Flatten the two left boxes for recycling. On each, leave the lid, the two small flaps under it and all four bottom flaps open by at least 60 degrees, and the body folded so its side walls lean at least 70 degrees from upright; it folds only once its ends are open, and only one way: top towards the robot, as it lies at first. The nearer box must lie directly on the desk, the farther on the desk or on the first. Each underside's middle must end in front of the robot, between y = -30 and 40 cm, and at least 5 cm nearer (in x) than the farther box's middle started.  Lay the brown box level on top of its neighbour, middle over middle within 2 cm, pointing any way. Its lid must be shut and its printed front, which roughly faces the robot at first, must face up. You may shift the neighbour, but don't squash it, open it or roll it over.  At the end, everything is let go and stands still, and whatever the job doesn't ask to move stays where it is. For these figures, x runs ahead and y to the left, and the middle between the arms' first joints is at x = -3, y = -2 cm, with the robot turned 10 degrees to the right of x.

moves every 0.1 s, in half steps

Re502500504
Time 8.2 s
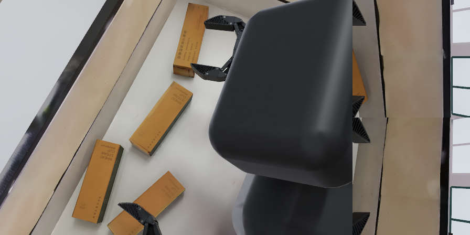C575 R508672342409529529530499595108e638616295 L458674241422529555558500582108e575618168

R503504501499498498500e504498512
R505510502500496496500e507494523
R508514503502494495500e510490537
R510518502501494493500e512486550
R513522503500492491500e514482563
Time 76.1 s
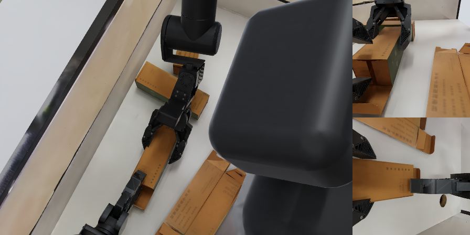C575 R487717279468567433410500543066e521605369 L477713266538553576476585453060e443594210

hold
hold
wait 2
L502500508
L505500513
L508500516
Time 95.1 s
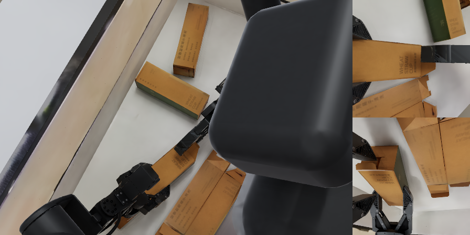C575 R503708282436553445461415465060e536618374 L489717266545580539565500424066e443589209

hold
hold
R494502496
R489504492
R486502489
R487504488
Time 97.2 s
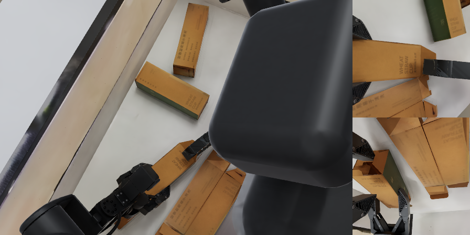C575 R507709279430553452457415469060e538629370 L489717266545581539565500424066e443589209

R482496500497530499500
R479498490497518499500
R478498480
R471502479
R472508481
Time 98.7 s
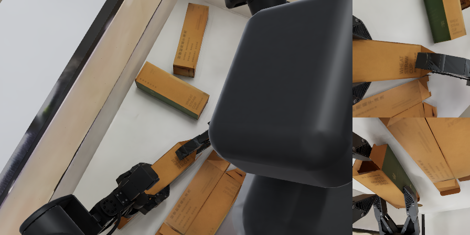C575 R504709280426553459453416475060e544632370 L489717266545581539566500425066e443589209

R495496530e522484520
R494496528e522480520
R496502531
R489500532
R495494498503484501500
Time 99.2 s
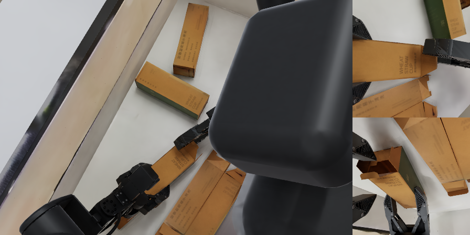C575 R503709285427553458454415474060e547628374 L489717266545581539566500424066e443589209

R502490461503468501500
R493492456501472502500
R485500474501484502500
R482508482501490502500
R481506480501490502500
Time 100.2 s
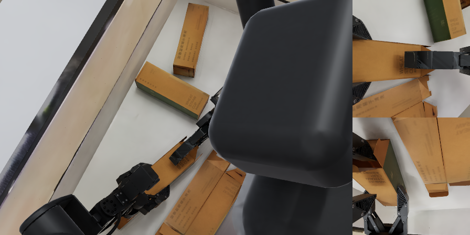C575 R500711276434550444462414466059e538624372 L489717266545581539565500424066e443589209

R521526519
R522528520504500494500
R521530519505500493500
R523532520505502493500
R525536523505502493500
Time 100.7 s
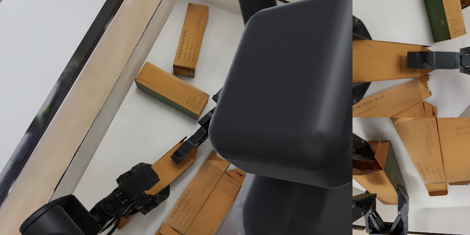C575 R501711277434548443464412468057e539625373 L489717266545581539565500424066e443589209

R528540524507502492500
R527540522506500490500
R525538523508500489500
R525538523508502489500
R524538521508502489500
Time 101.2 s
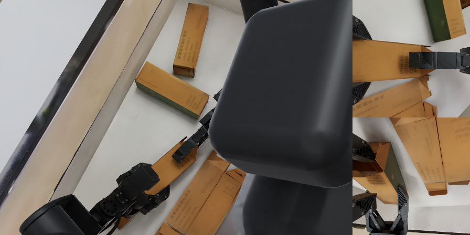C575 R501711277433547442465412468056e540625373 L489717266545581539565500424066e443589209

R523538520508502489500
R522538520508502489500
R522538520508502489500
R522538520508502489500
R522538520508502489500
R522538520508502489500
R522538520507502487500
R522538520507502487500
R522538520508502489500
R522538520508502489500
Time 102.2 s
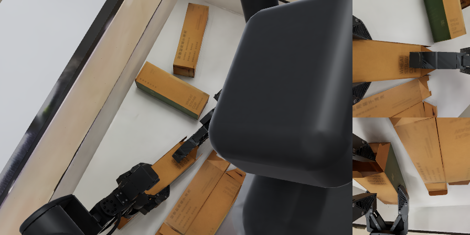C575 R501711277433547442465412468057e540625373 L489717266545581539565500424066e443589209

R500500500500500500500
hold
R496498497
hold
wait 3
R505504504503500496500
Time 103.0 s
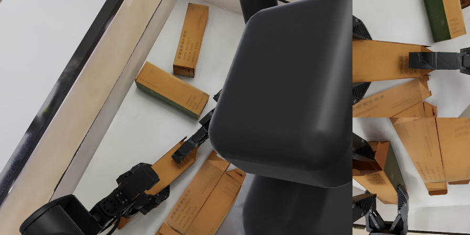C575 R501711277434548443464412468058e539625373 L489717266545581539565500424066e443589209

R508506507504502494500
R511512508504502491500
R511514508505500493500
R509510509
R508510507
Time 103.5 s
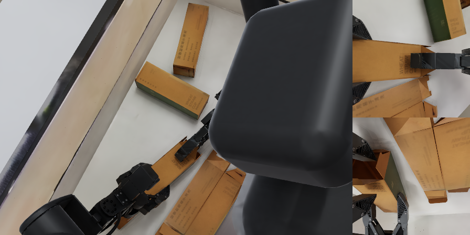C575 R503714279436553445460415465059e539624373 L489717266545581539565500424066e443589209

R507510505
R509512504
R509512504
R507510505
R505506502
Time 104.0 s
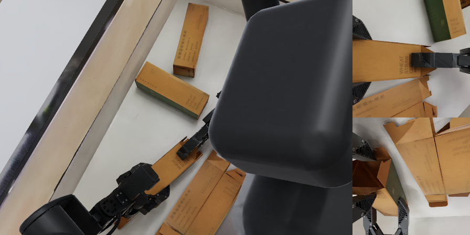C575 R505716280436553445460415465059e540625373 L489717266545581539565500424066e443589209

R504502500
hold
hold
hold
R522482516 L500500500500500500517
R540468534 L500500500500500500517
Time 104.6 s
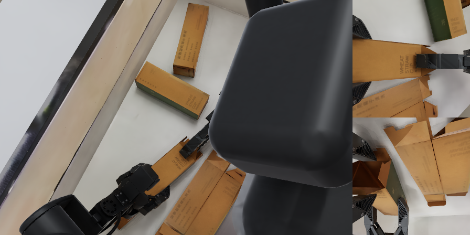C575 R508714282436553444460415465059e542623375 L489718266545581538565500424072e443588208

R540462538 L499488503500500500515
R532458533 L500474504500500500506
R528458528 L496448509502494499500
R526462529 L492430511503490501500
R515474521 L489444510501492502500
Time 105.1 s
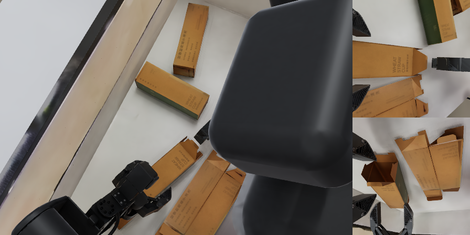C575 R516706288436553445460415465059e547614380 L489710266544581539568499426082e444582206

R512470523497506490500 L484474517501486502460
R513460529494510479500 L478496523500478500460
R507456541494512474500 L481502525502478499460
R498460548497512477500 L484504526503480501460
R492466556500514478500 L491506513503488501469
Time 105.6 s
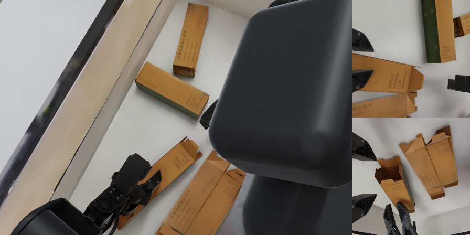C575 R520697297444564447440425473059e552593385 L485708270536581546579500439027e444581204

R491472558503516479500 L500506504502496499480
R487476563503516479500 L513508491500498500492
R486478561503516479500 L521508480
R482482565505514479500 L531508468
R483484563505514479500 L533512463
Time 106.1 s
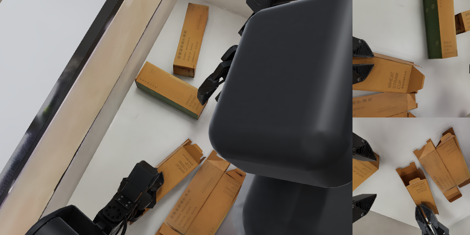C575 R520693312453576456421441483059e555571383 L489709267535581547580500440013e444583202

R480490566508516480529 L530516462
R480492566508516480529 L524514468
R481494564508516480522 L522516473
R481496564508516480508 L523520475
R481500559510516479500e486462478 L524528477
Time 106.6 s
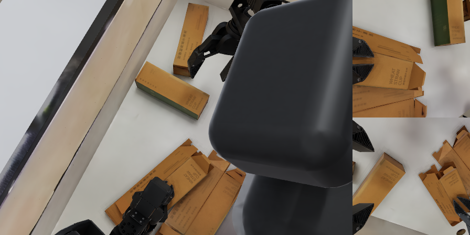C575 R518693326463586466409458493087e557558378 L495713260535581547580500440013e444586200

R477502561511514481500e483468480 L520532478
R478504554511514481500 L514534484
R478506554511516481500 L510532488
R479508547511514481500 L506524495
R478510545512514480500 L503516501
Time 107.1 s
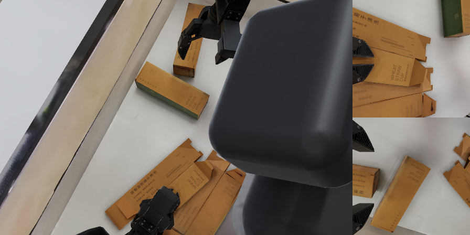C575 R514695340476595479403477504087e553553375 L498721255536581546580499440013e444594200

R481516537512516480500 L500508504
R481518532512516480500 L499506503
R483522524512514480500 L496478502
R484520517512512485500 L496454500
R489516505508506489500 L496452505
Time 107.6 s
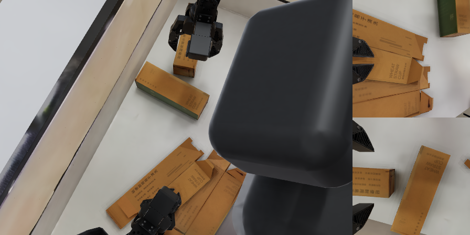C575 R510700348492599493402493518087e543556373 L499717255536581546580499440013e444590199

R493512499507504492500e462508488 L491460509
R495512498505504493500 L491464509
R494510496504502495500 L489466510e506470486
R496508500504504495500 L491472509e506476486
R496506497 L491478509
